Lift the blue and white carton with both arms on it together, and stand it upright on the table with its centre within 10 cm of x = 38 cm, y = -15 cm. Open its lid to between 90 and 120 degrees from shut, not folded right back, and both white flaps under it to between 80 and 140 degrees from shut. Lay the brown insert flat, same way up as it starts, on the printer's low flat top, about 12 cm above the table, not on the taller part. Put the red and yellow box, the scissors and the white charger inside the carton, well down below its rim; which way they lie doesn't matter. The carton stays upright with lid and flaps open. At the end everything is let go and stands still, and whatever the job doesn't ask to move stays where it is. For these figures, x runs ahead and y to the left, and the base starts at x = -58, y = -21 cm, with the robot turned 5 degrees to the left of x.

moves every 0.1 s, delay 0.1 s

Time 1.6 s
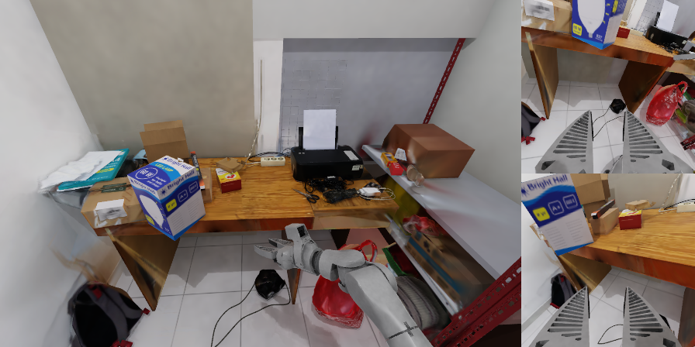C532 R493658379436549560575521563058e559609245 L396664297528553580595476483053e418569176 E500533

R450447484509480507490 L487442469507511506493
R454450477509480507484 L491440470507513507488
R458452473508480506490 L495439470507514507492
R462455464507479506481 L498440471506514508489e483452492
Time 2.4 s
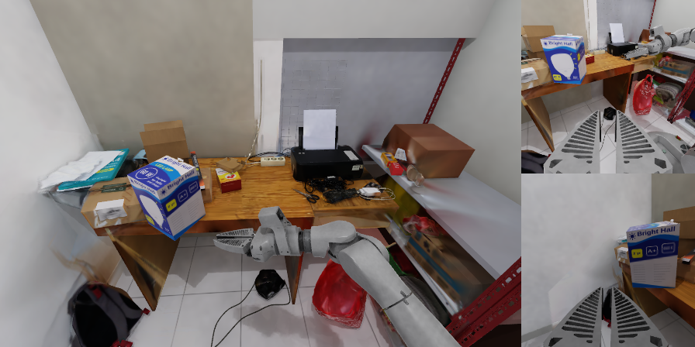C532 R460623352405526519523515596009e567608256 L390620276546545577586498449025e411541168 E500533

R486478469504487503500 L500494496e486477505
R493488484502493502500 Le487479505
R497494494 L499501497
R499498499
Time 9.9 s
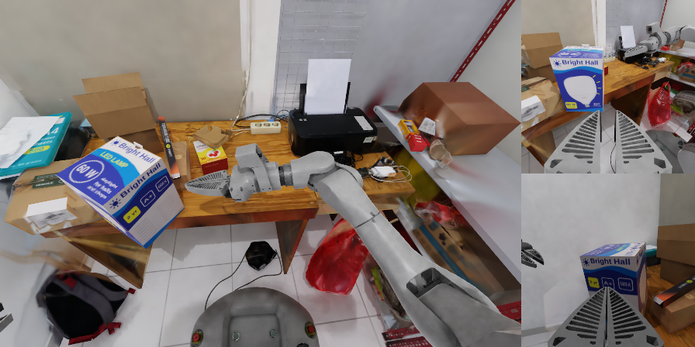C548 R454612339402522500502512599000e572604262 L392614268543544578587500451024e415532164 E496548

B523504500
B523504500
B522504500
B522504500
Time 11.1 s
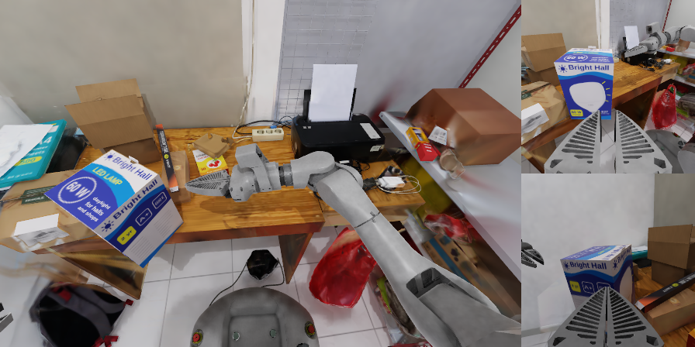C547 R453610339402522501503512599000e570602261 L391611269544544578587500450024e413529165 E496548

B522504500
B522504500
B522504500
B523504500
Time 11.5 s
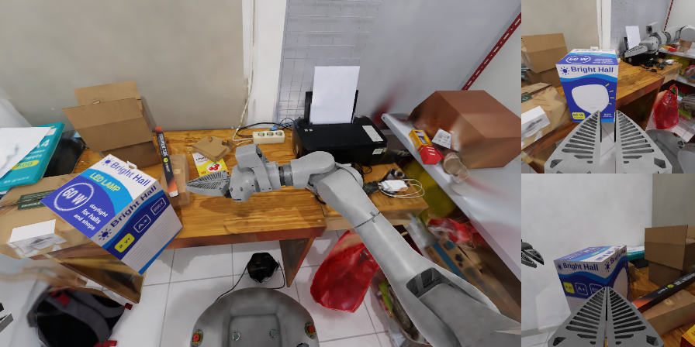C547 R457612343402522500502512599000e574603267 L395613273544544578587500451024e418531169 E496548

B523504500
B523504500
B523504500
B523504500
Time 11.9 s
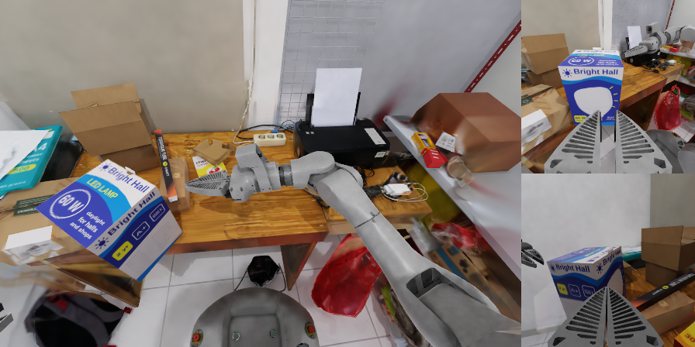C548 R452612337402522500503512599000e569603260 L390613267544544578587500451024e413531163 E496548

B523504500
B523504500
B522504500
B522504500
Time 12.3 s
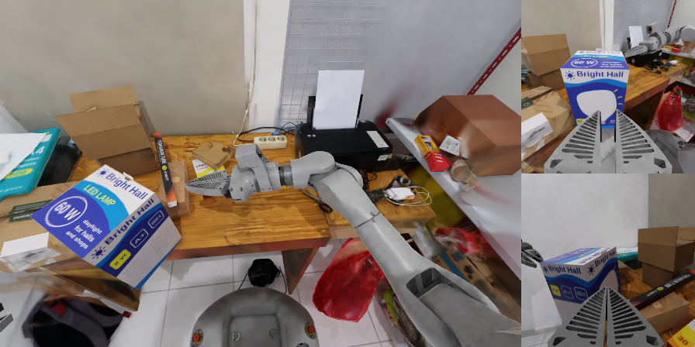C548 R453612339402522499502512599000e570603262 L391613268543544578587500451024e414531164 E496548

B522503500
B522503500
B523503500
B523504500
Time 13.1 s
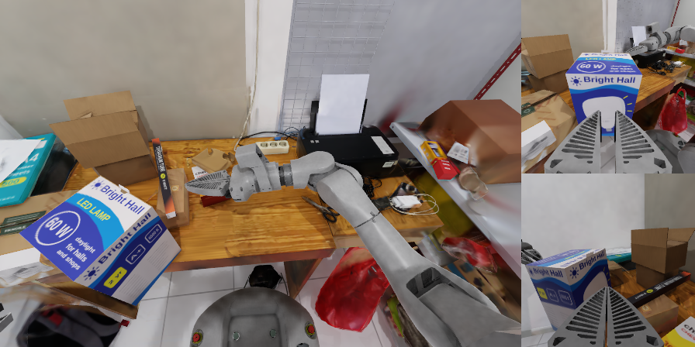C547 R452609341402522500502512599000e569600264 L389610271544544578587500451024e412528166 E496548

B513503499
B508502500
hold
hold
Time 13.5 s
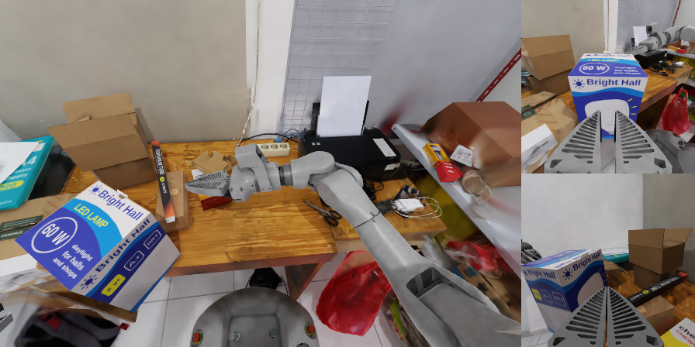C548 R459612337402522499501512599000e576604261 L397614266543544579588500452024e421531162 E496548

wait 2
R489499496 L505499509500500503500
R477498493 L509497519500500506500
R459497487 L514497524500500507500e499479499
R448495484500501500500 L514497526500500508500e498478500
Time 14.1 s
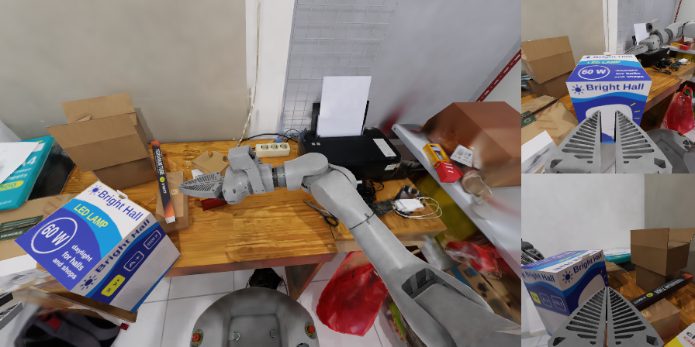C548 R452612334402522499501512599000e573604260 L399613271540546579588505453024e421529161 E496548

R451494484 L516498523499501507500
R459495486 L514498521500500506500
R466498488 L508499514500500504500
R470499488 L505500508
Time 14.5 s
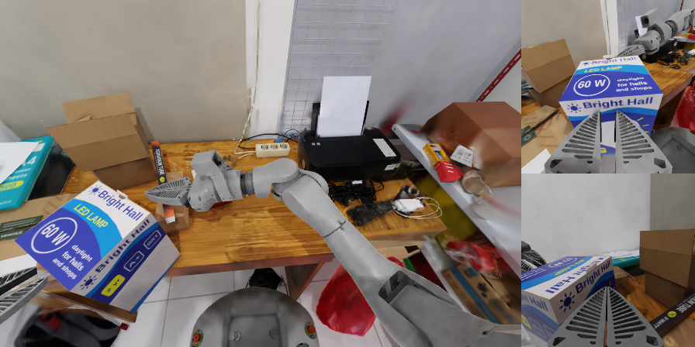C548 R434611327402521499502512599000e564605259 L404611281536549579587513453024e421524161 E496548

R481500491 L502502503
R489501492
R494502492
R494502489
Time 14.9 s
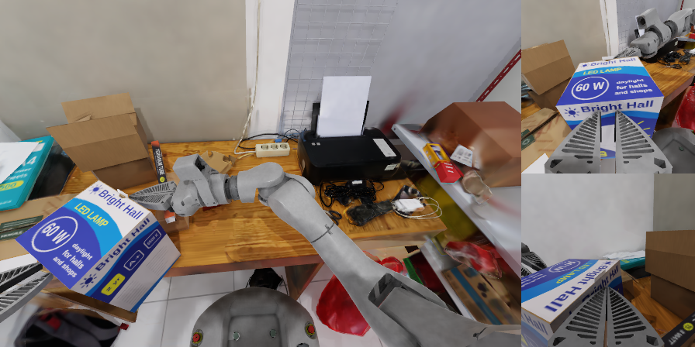C548 R428610324402521499502512599000e561605257 L405611282536549579587514453024e421524161 E496548

R496502491
R497502492
R498502493
R498502493
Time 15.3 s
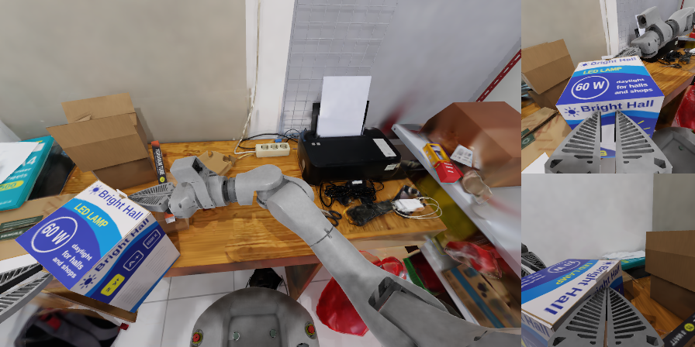C548 R427610324402521501503511599000e560605256 L405612282535550579587514453024e421524161 E496548

R498502493
R498502493
R498502493
R498502493
R498502493
R498502493
R498502493
R498502493
R498502493
R498493493 L500491500
R498484493 L500482500
R497469494 L502468501
R498458496 L504459501
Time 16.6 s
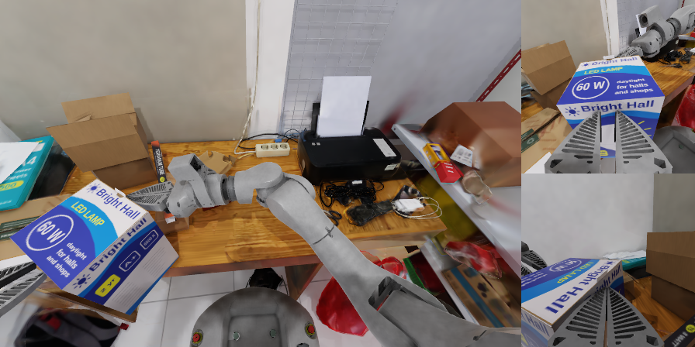C548 R427607323403522500503512599000e560604257 L404608282535551579587514453024e422520161 E496548

R498451495 L505453500
R498448495 L505452500
R497447495 L505452500
R497446495 L505452500
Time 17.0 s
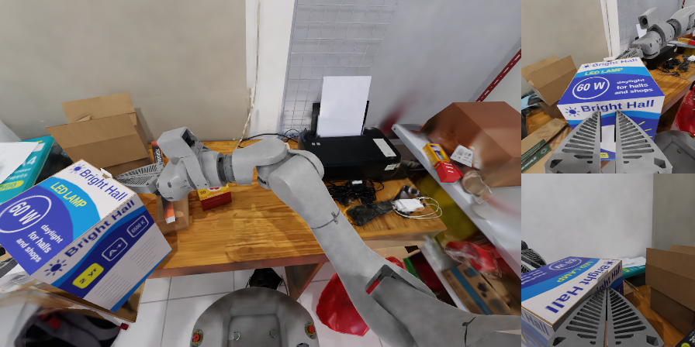C548 R427590323403523501504512599000e556603262 L404589282535550579587515453024e427508161 E496548

R501449495500499501500 L507455501
R504452496 L509459502
R513463499500500501500 L517469506501502498500
R522472502500501501500 L525478510502504498500e508496498
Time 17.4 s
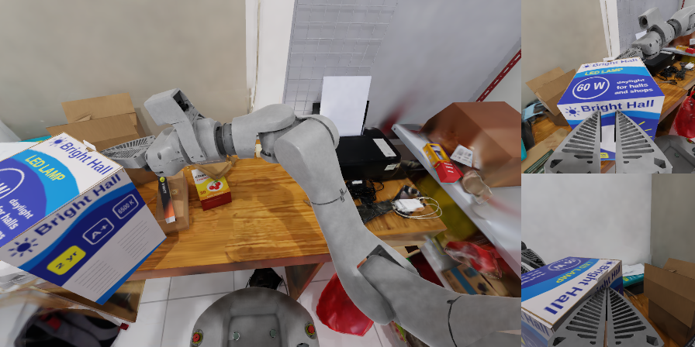C548 R429573324403523502505511599000e551599270 L406573283535550579587514453024e432498161 E496548

R534486506500502501500 L535489517503505498500e503507496
R542496509500503500500 L541496521504505497500
R546504510499503500500 L544500523505506497500
R547506510498503500500 L545502524505506497500
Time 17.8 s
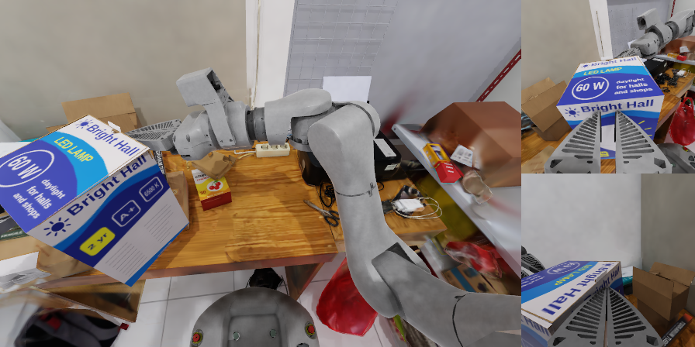C548 R443567330403522508510510599000e556599273 L419569290541546579584514448024e432499161 E496548

R548507511499503500500 L545502524505506497500
R547506510499503500500 L545502524504506497500
R547506510499503500500 L546502524504506497500
R546506511499504500500e533502492 L546502524504507497500e477526504
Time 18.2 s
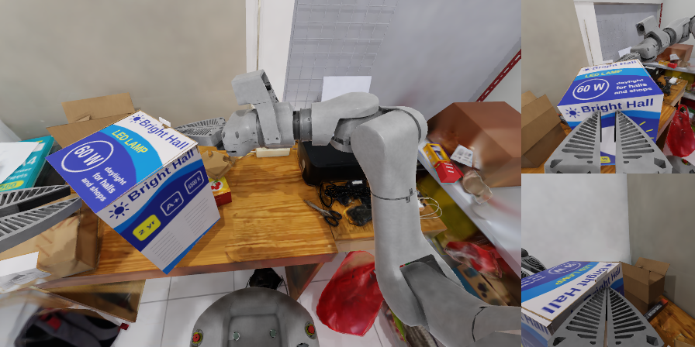C548 R463569338403522514516511598000e567601271 L435571300548540578581514443024e426504162 E496548

R546506511500503500500e534501491 L546502523505507497500e474530507
R547507511500503500500 L547501524505506496500
R547507511499503500500 L547500524505506496500
R546508511499504500500 L547501524504507497500
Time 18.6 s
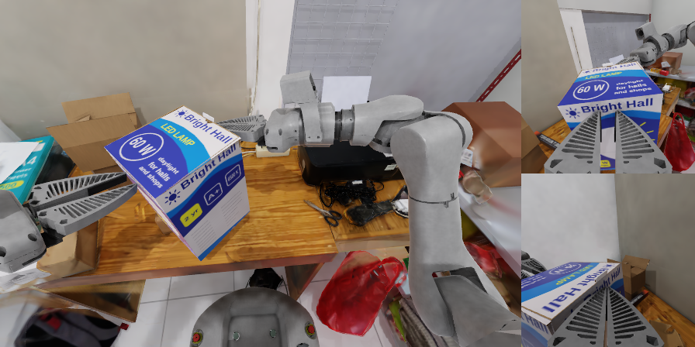C548 R483570345405522520523510597000e579601268 L452573309556534576577513437024e416514165 E496548

R545507511499504500500e532495489 L547501524504507497500
R545507511499503500500e535493489 L548501523505507497500
R546508512499503500500 L548500523505507497500
R546507511499503500500 L548500524505507497500
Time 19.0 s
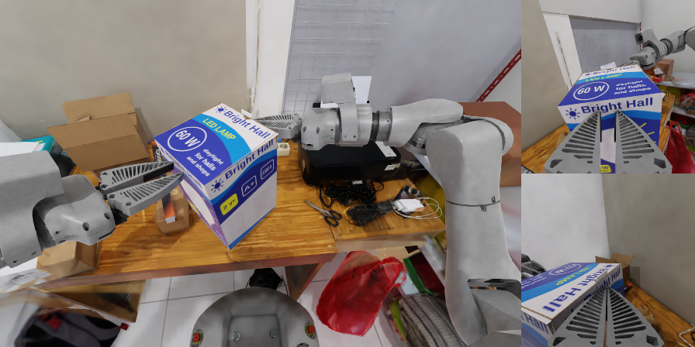C548 R502572352406522527530510595000e590599265 L470575319563527573573513432024e402524177 E496548

R545506511498503501500 L547501524504507497500
R545505511499503501500e529489489 L546500524504507497500
R543506510499503501500e531488487 L545501523504507497500e477526558
R543510510499503500500 L544502523505507497500e481522562
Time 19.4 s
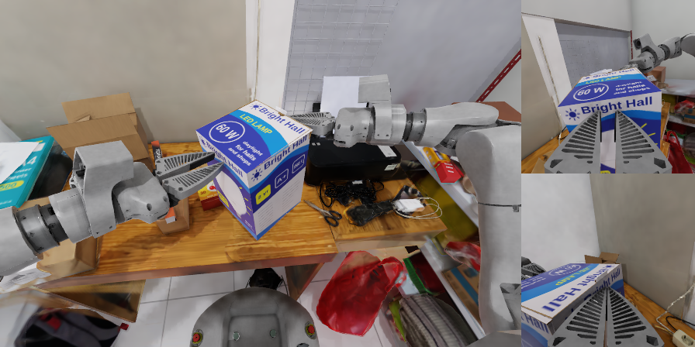C548 R521574360408522533536510593000e599597262 L487578328570521568568512427024e390534196 E496548

R532516508 L533507521505505498500
R522522506499501500500 L524512518505504499500
R510531503e512496482 L512521513503502500500
R502537500e510497481 L504527510503501500500
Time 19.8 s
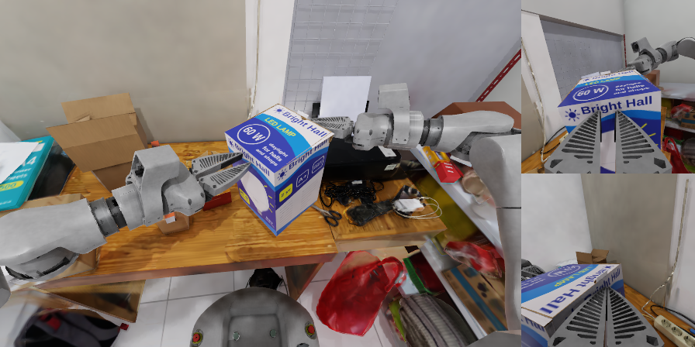C548 R534580365410522537540510591000e604594258 L499585335574517565564512424024e384541216 E496548

R497542498 L499532508e503524513
R495541499 L497531509e505533503
R495534499 L495519512
R495527498e504499492 L495513511
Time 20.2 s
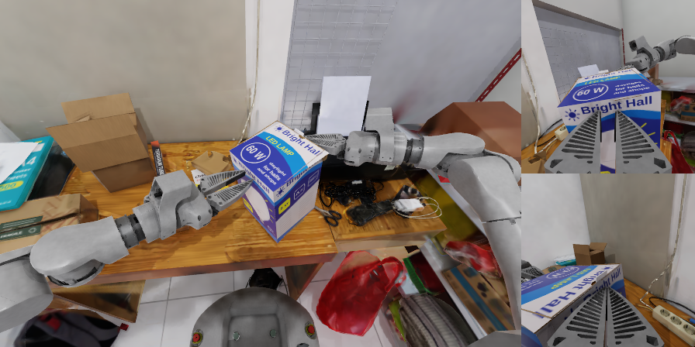C548 R534595367410523537540510591000e606595254 L499600336575518564563512423024e385548223 E496548

R496515496e507497493 L498504506
R497506495 L499496504e502508496
R496501495 L500494502e502505494
R496500495 L500496501
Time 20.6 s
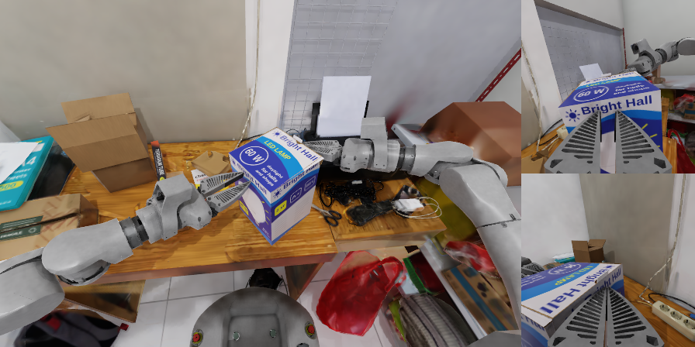C548 R534600368410523537540510591000e607594252 L498603338574516565563513424024e386552223 E496548

R496500495 L501496501
R496500495 L501497501
R496500495 L501497500
R496500495 L501497500
R496500495 L501498500
R496500495 L501498500
R495500495 L501497500
R495500494 L501497500
R496500494 L501498500
R496500495 L501498500
R495499495 L501497500
R495499495 L501497500
R493506498 L498503503
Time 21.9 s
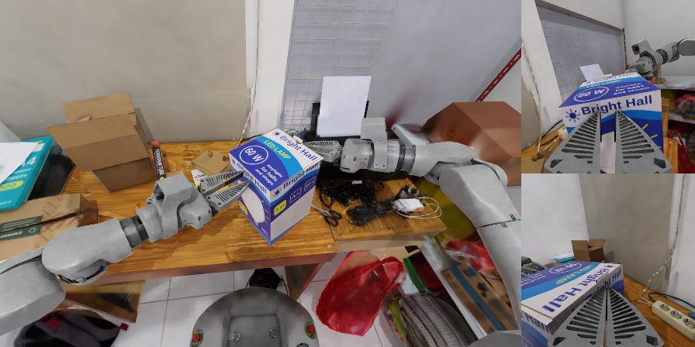C548 R534601368410523537541510591000e606594252 L498603338574516565564513424024e386553223 E496548

R490513502499498502500 L496509507
R490515503500497501500 L495509509501499500500
R491512503500497501500e503497508 L495506509
R493510499500497501500e506495505 L497504505501498499500
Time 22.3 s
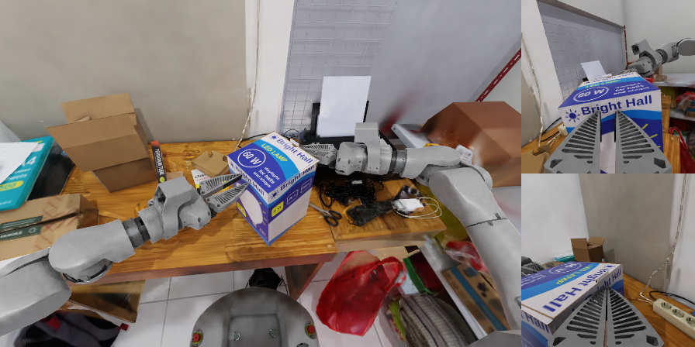C548 R532606370410523537540511591000e605595254 L497608340574517565564513424024e387556224 E496548

R496509496500497501500 L499503503e504511494
R499508492 L503502498
R501507489 L506503495
R503509486e510495491 L507504493
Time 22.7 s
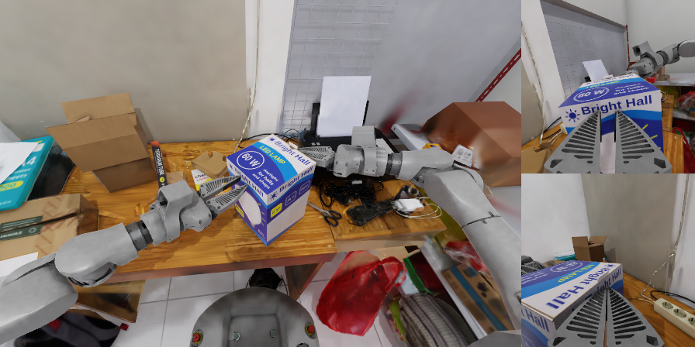C548 R532609370409522535538510592000e607594255 L497610340573516566565513425024e388559222 E496548

R504509485e513493490 L507504493
R501507488 L504502496
R497505492 L501500498
R502504499
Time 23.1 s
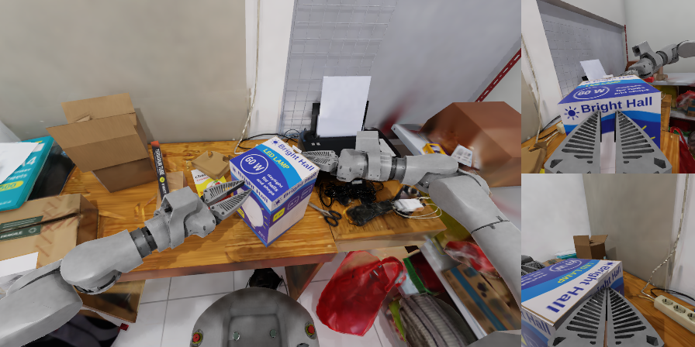C548 R534610367409522535538510592000e610592253 L499612338573516566565513425024e389561221 E496548

R509504504
R513502507 L496499497
R515498509502502500500 L493498494
R514494499507509500500e510496469 L498493488496501498500
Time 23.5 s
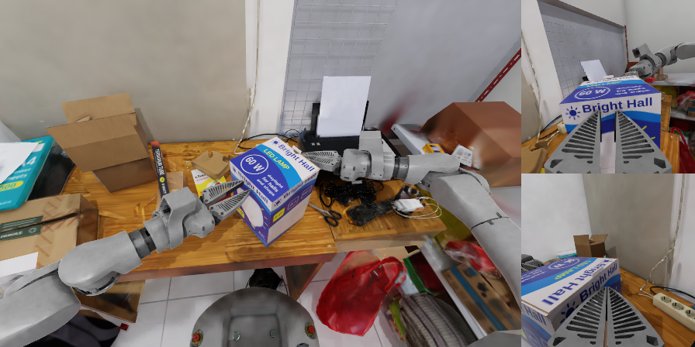C548 R538611369408522534537511592000e610592253 L498611337573516567565514425024e388559221 E496548

R516491491511516500500e508498440 L505488484492502496500
R514495476512520500500 L511487481491503495500
R514497472513522500500 L512488480491503495500
R514497470513522501500 L508494487494502497500
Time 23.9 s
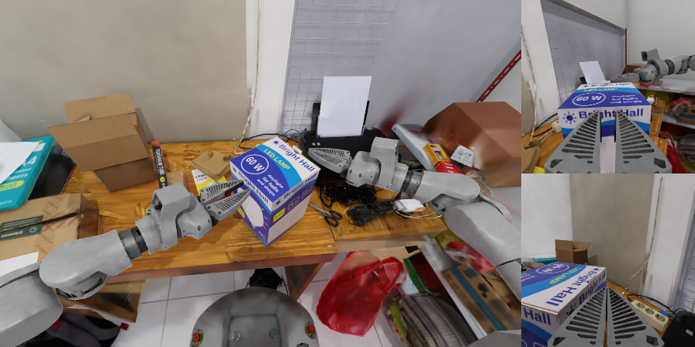C548 R545605368419514558558495582000e610591234 L499605333575517564564504424024e387553220 E496548

R516494473513522502500 L504501492497501499500
R514494480510518501500 L501502498e502504495
R512495485508514501500 Le502505494
R505499491504507501500
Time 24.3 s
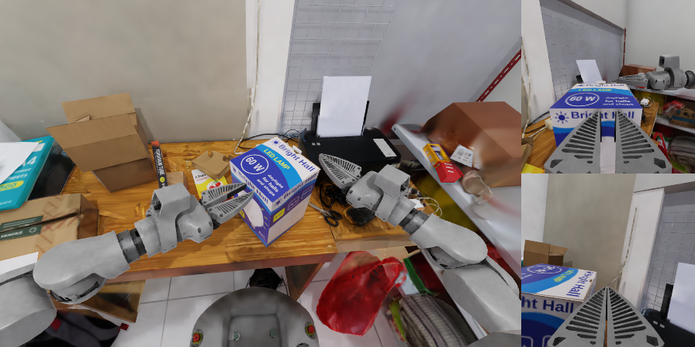C548 R550602360438501578577483561000e599591209 L501605330576518563564500423024e386552218 E496548

R501501495
R500501498
hold
hold
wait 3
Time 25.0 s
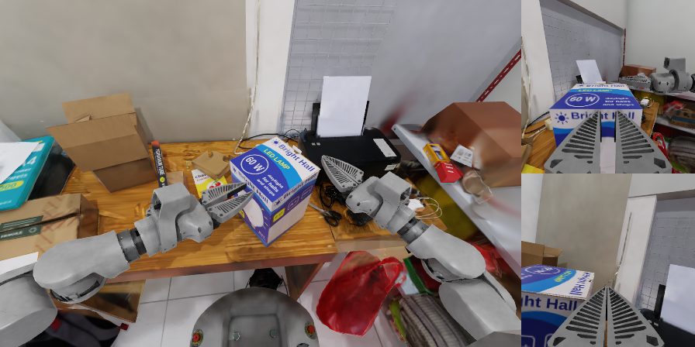C548 R551602358441499581580482558000e596591205 L501605330576518562564500423024e387553218 E496548

hold
R496502499499499501500 L503500501
R493503498498497503500 L506500503
R492503498498498503500 L507500505500498500500
R493502498 L507500506
R493500498 L504499504
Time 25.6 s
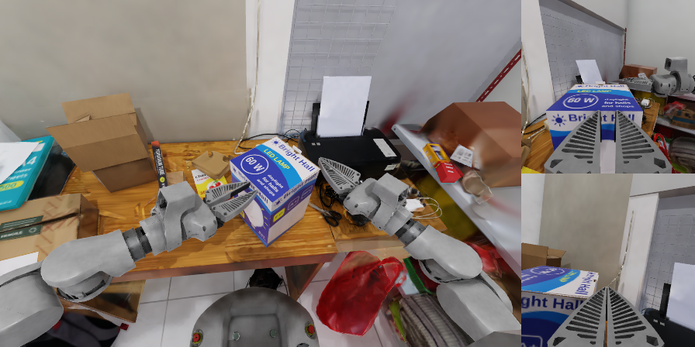C548 R549603357440499580579485560000e596591205 L503605331575518563564500423024e387554219 E496548

R492501497 L500499503
R494499497
R494496497
R494493497
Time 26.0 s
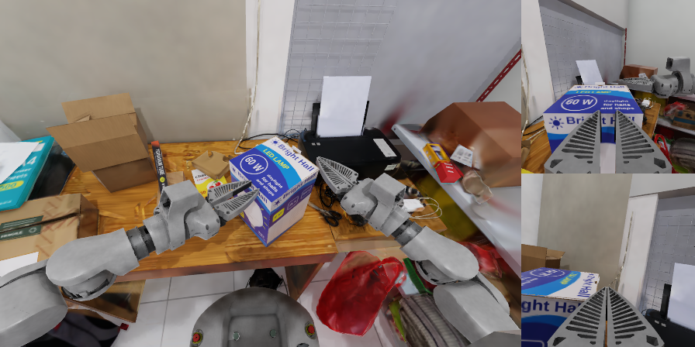C548 R547602357441498581580486558000e595591204 L504605332575518563564500423024e387555220 E496548

R495490496
R495493496
R495497497
R495500497
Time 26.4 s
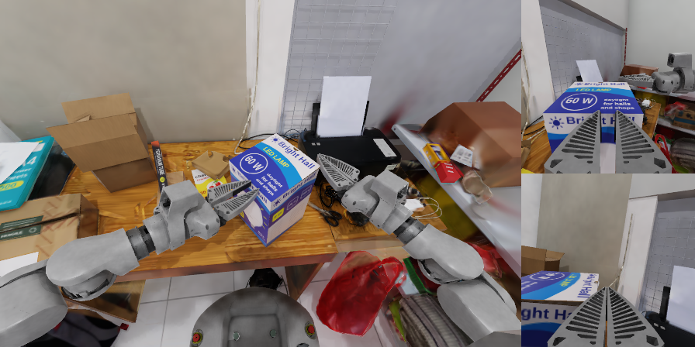C548 R547599357441499581580486558000e595590203 L504605332575518563564500424024e387555220 E496548

R495500497
R495500497
R495500497
R495500497
R495500497
R495500497
R495500497
R495500497
R495500497
R495500497
R494492496500498499500
R493484496502498497500
R491477494504498495500
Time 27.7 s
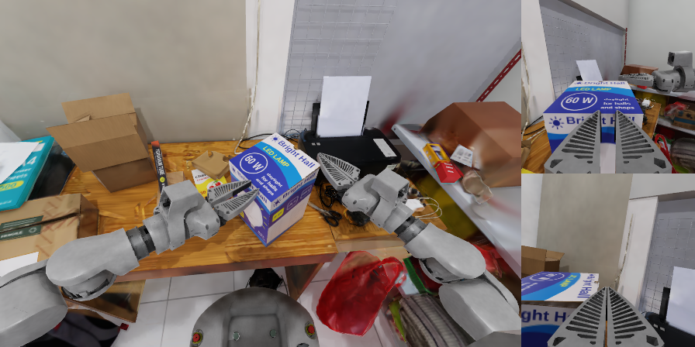C548 R547597357441499581580484558000e596589203 L504605332575518563564500424024e387555220 E496548

R490475492505498493500
R488473490507498490500
R487473489509498487500
R484473487511498485500
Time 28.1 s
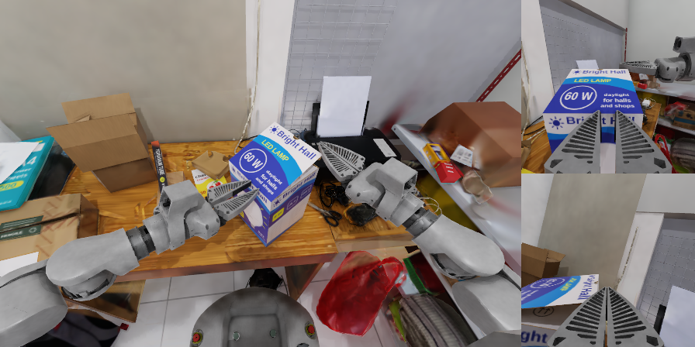C548 R545586355440497580577470556000e598587201 L504605332575518563565500424024e387555220 E496548

R483473486512498484500
R487476490509498487500
R492480494506499491500
R502489503501498496500
